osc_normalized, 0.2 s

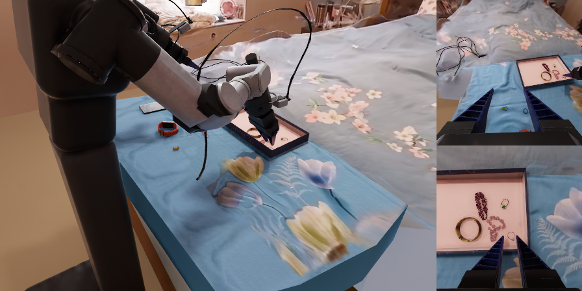R 518 -139 35, 43 0 -90, 0 -100 1, 29. L 437 212 218, 79 -11 -60, -13 -99 1, 70. Camera -190 -859 695, 47 68 -56, 83 -56 0

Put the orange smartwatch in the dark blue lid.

[-0.060, -0.078, 0.275, 0.009, -0.071, 0.090, 0.44, -0.187, -0.091, -0.194, 0.012, 0.175, 0.046, 0.43]
